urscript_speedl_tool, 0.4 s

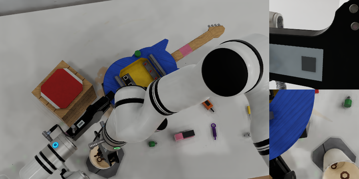R -78 926 116, -23 97 -9, 43 1 -90, 8. L -59 886 244, 70 0 72, 0 100 -1, 18. Camera 1037, 0 96 29, 100 0 0

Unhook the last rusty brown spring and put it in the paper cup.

speedl(in_tool([0.017, 0.002, 0.067, 0.00, 0.00, 0.00]), a=5) # right
rq_move(255) # right
speedl(in_tool([0.000, 0.000, 0.000, 0.00, 0.00, 0.00]), a=5) # left
rq_move(255) # left
